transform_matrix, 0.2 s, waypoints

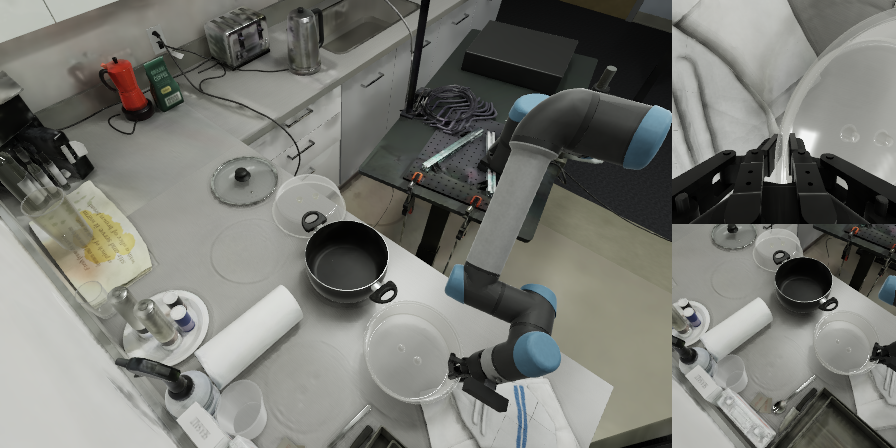R 669 289 59, 10 -29 -95, 33 -89 31, 9. Camera 1086 293 1048, -43 -44 -79, -72 69 0
matrix: 0.939 0.328 0.103 0.669 0.344 -0.893 -0.292 0.289 -0.003 0.310 -0.951 0.059; gripper: 0.009

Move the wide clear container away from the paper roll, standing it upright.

matrix: 0.939 0.326 0.110 0.671 0.344 -0.893 -0.289 0.291 0.004 0.309 -0.951 0.049; gripper: 0.000
